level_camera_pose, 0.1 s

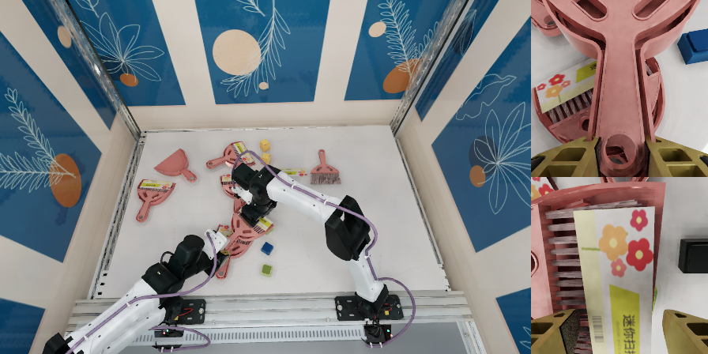R -40 881 415, -14 99 2, 66 8 75, 53. L -152 910 308, 51 67 54, 73 0 -68, 23. Camera 974, -1 84 55, 100 1 0
R490720354486599502566508575053 L462728327551567554573500432023

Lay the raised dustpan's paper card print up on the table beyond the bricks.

R490718356480598504564510576054 L463726328552565556573500432000
